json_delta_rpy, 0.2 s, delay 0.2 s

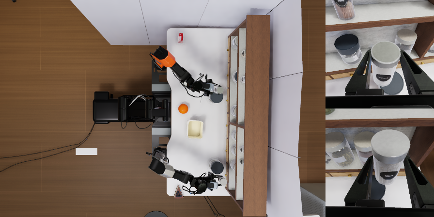R 395 -431 267, 96 -2 -29, -2 -100 0, 42. L 364 130 289, 96 -16 -21, -16 -99 1, 42. Camera 10 55 2001, 1 -3 -100, 100 2 1

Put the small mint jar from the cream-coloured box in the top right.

{"right": {"position": {"x": 9.4, "y": 12.7, "z": 26.2}, "rotation": {"roll": 0.0, "pitch": -0.1, "yaw": 0.6}, "grip": 0.30}, "left": {"position": {"x": 8.8, "y": 22.4, "z": 15.8}, "rotation": {"roll": 0.0, "pitch": 0.1, "yaw": 1.5}, "grip": 0.30}}
